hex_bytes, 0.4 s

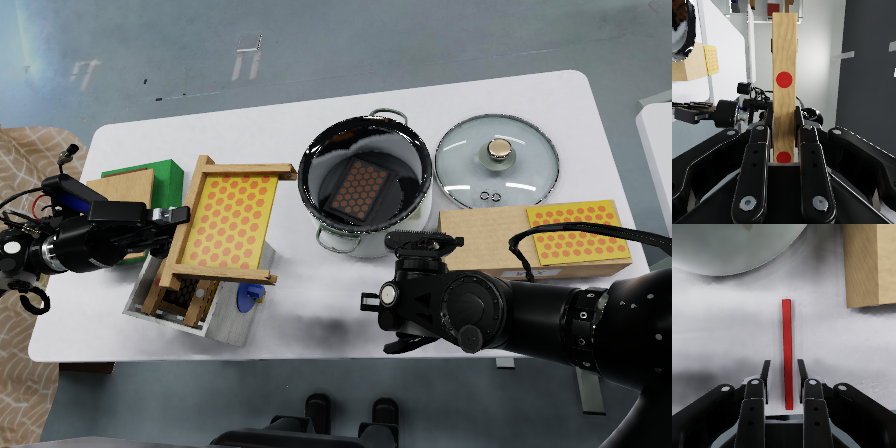R -8 670 136, -7 98 17, 99 9 -11, 27. L -265 408 200, 99 -8 11, -8 -100 1, 20. Camera 726, -16 90 40, 98 18 0

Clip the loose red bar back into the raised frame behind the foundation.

7E282187D73A7ED7CDABF800800800800800800FFF
